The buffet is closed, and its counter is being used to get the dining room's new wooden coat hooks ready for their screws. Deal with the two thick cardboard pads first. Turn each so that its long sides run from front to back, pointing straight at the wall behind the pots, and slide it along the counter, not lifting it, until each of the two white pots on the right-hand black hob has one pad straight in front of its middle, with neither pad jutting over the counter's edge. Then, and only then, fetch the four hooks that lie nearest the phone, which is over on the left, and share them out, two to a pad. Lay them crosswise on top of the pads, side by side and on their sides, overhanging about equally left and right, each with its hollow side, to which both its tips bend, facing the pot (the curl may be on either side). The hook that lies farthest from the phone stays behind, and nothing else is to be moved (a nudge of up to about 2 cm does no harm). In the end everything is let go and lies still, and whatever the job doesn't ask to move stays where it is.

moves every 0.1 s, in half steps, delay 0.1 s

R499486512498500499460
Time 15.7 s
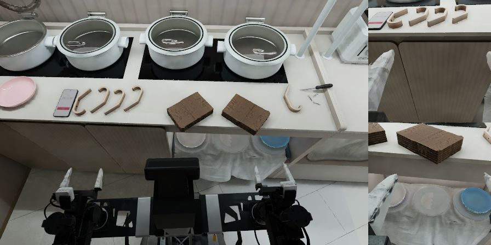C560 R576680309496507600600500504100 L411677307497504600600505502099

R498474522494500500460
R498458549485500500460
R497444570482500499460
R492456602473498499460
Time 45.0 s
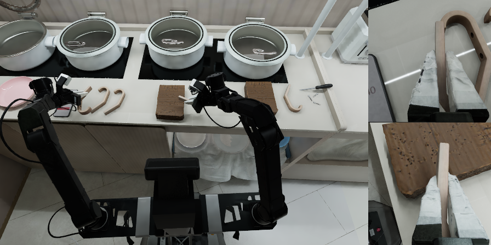C560 R503686388424555535541500591010 L383691405533555576592498461009

R645496533500516500491 L669474453506468502491
R643496532500516500491 L660476456505474504491
R643500530500514500491 L641484463503476503491
R643500530500514500491 L637486466504476501491
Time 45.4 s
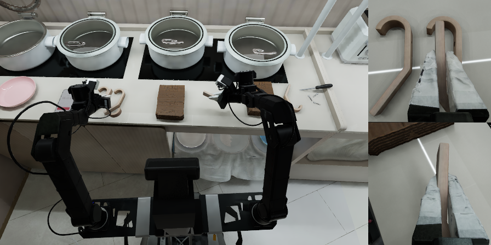C560 R531686394427555541549500587010 L413689398512555583599499486009

R644498535500516500491 L638490467502476501491
R644498535502516501491 L640490469502476501491
R642500534500514500491 L639492471499476502491
R632500532500514500491 L638490475500476500491
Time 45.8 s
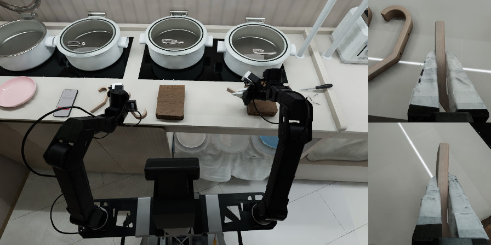C560 R558687400431555548557500582010 L438687392494554584600499509009

R622498531502514501491 L640498476499476502491
R591498522502510501491 L627502476499478504491
R566498517502506501491 L618504480497482503491
R533496509 L587506487498486501491
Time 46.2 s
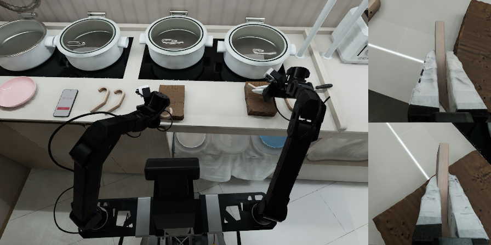C560 R580687405436555553564500577010 L462685386478554581596498528009

R510496503 L562506493499490502491
L530508498499494504491
R498496499 L510506501
R498494499 L499504502
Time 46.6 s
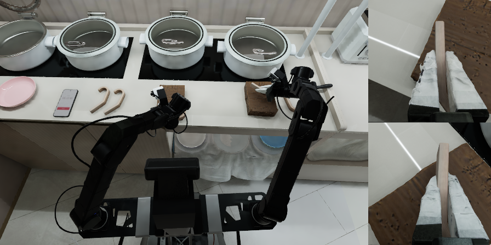C560 R583687405436555554564501576010 L473685385473554579594498534009

R498494499
R498496499
R498496499
R498496499
R498496499
R498496499
R498496499
R498496499
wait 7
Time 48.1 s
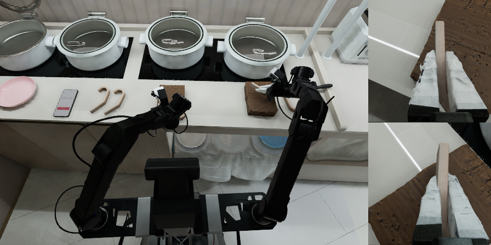C560 R583687405436555554564500577010 L473685385472554579594499534009

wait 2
R489512509500496500491 L496512513500504500491
R478522519500492500491 L494524527500508500491
R473536521498492499491 L487536530498506499491
R478544519498494501491 L489542524498504499491
R488540511 L494540513
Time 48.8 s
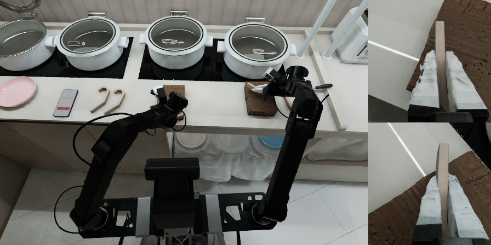C560 R579691408433554551561500579010 L472689390475553581595498530009

R496534507 L496538505
R498520501498500499525 L499524502498502501525
R500510500498500499525 L500512500498502501525
R500508500498500499518 L500502500500502500518
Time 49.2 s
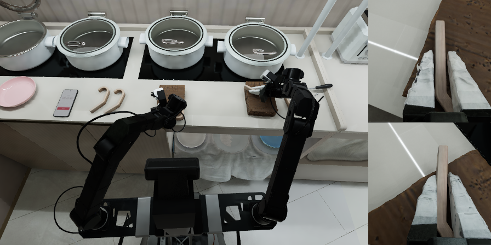C560 R578695410433554551560499580023 L471694391476554581595498530022

R500508500
R500508500
R500506500
R500506500
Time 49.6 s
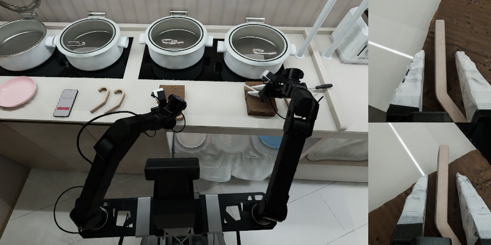C560 R578695410433554551560499580034 L472695391476554581596499529032

R500506500
R500504500
R505486497 L501482496
R508470494 L503464490
R507444481500504500500 L490438478
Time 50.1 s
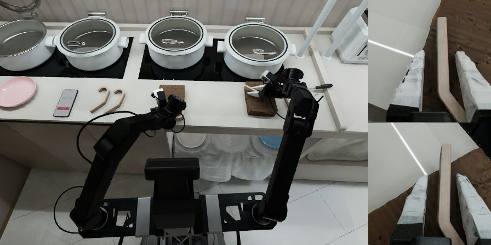C560 R578695409432555549559501580034 L471695390475555580596500529032

R502426470502506501500 L477420471
R452442465502514499500 L429440492503502497500
R404476466500520500500 L387470518
R360498460500514500500 L352490531502498499500
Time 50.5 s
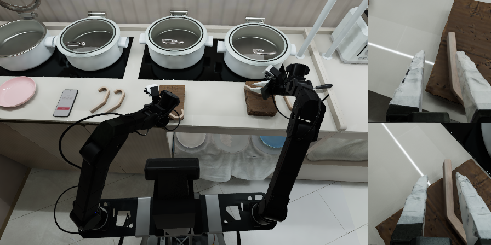C560 R574683405438554556567499575034 L463684388478554581597499526032

R356502459498512499500 L356494530
R365498462500514500500 L361494529502500499500
R367494462502516501500 L362490531
R365494462502514501500 L360492531502500499500
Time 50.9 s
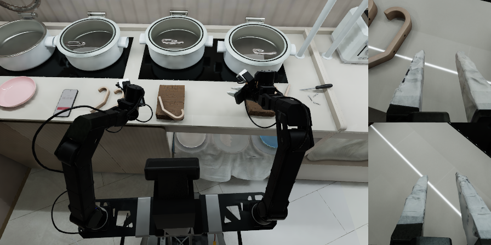C560 R548682399446555564576500565034 L436684395480554582597500524032

R365496464500514500500 L362494531
R365496464500514500500 L370502532
R362494465500514500500 L385510532500498500500
R362494465499514502500 L428526527
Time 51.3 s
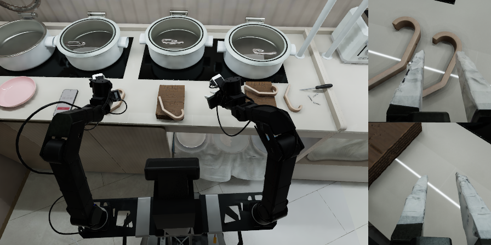C560 R522682393455555570584500554034 L411683401481553583597499523032

R362492467501514502500 L460540522
R364496467500514500500 L492532512
R364496467500514500500 L499516504
R373496472500512500500 L499504502
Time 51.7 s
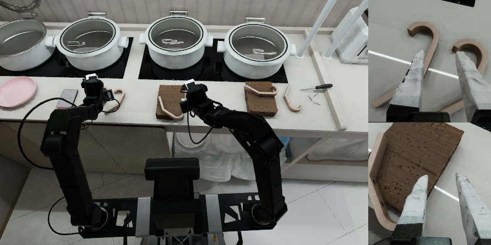C560 R497680387465555576591500542034 L404688405481554582597499523032

R385494473500512500500
R416494482500510500500
R437496488501506502500
R468498495
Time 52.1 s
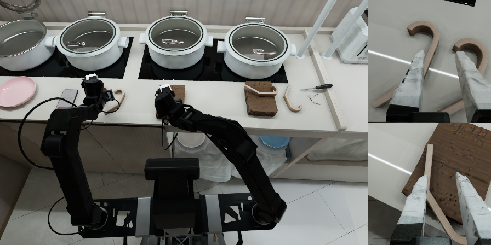C560 R477680381471555578594500535034 L403688405481554582597499523032

R489498501
hold
R503500503
R503504503
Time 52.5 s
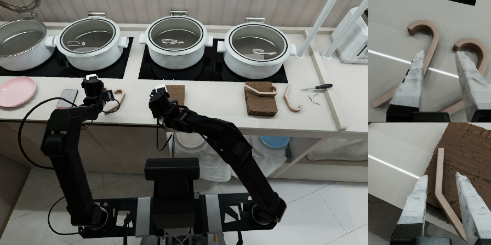C560 R474679381470554579594501535034 L403689405481554582597499523032

R501502502
hold
R503502503
R503504503
R501502502
hold
R503502503
R503504503
R503502503
R503502503
R503502503
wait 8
R497514512500502500500 L519502505500504500500
R493528525500504500500 L537504510500508500500
R489550538499508498500 L573512523500516500500
R487558544499510498500 L599516532500520500500
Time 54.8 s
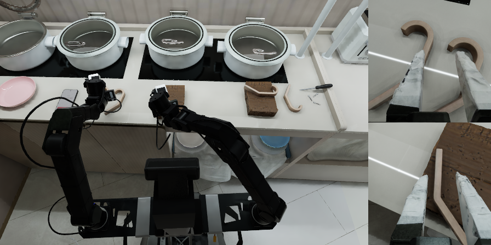C560 R473683384473554579595501532034 L407689406483554583598499520032

R489556532 L583540538500518500500
R495550519 L552558538500512500500
R497536510 L518566526
R498532506 L506560516
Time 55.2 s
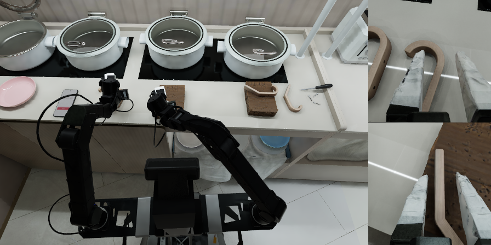C560 R472692390476555580596500528034 L420696413491553584599499511032

R498520501500500500467 L504546509
R500512500500500500467 L503540505
R498502499500498500482 L502526501498500499467
R499502498500498500492 L502512499498500499467
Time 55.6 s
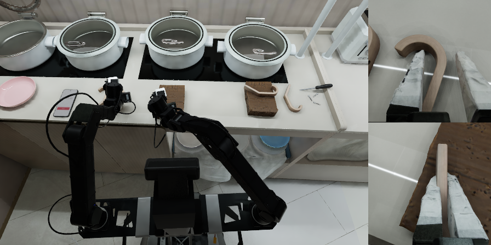C560 R472695391476554581596501528010 L420704415492553584599499510026

R499502498500498500492 L502502499500500500481
R499504498498500499492 L502500499500500500485
R499504498 L502502499500500500485
R499504498 L502502499500500500485
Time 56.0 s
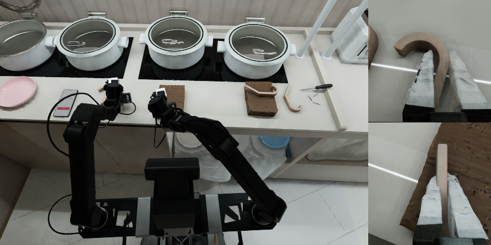C560 R472695391476554581596501528009 L420704415492553584599499510015

R499506498
R499506498
R500486492
R502466486
R530444482500494500492 L504482495
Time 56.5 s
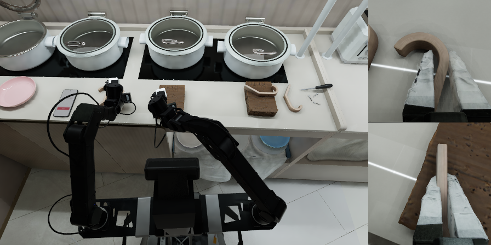C560 R473695390477555580596500528009 L420704415492553584599499510015

R557426481503490503492 L504462493
R603446490503484503492 L506424479
R635482501502482501492 L509386469502502499490
R657508505499484498492 L549380468509524498490
